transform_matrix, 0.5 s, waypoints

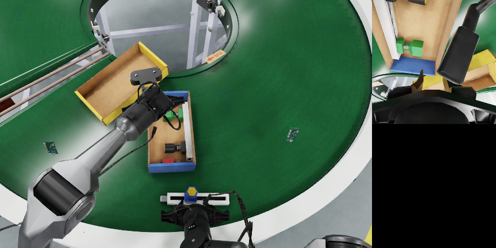R 193 -64 65, 64 -2 -77, -1 -100 2, 51. L 452 48 120, 49 7 -87, -21 98 -4, 30. Camera -2 2 850, 48 -6 -88, -2 -100 5
right matrix: 0.765 -0.013 0.643 0.193 0.000 -1.000 -0.021 -0.064 0.644 0.016 -0.765 0.065; gripper: 0.051
left matrix: -0.846 -0.208 0.491 0.452 -0.201 0.977 0.068 0.048 -0.494 -0.041 -0.868 0.120; gripper: 0.030

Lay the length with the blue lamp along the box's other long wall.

right matrix: 0.766 -0.015 0.643 0.207 -0.005 -1.000 -0.017 -0.065 0.643 0.010 -0.766 0.047; gripper: 0.050
left matrix: -0.780 -0.387 0.492 0.440 -0.359 0.920 0.155 0.119 -0.512 -0.055 -0.857 0.117
